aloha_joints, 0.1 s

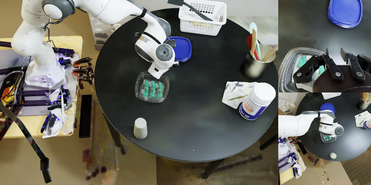R joints -16 27 2 -108 37 129 48, 633 -70 127, 14 44 -89, 99 1 16, 40. Camera 464 -888 1241, 2 51 -86, 100 -4 -1
[-0.275, 0.479, 0.027, -1.885, 0.640, 2.253, 0.841, 0.46]

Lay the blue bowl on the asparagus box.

[-0.259, 0.560, 0.088, -1.782, 0.544, 2.269, 0.525, 0.45]
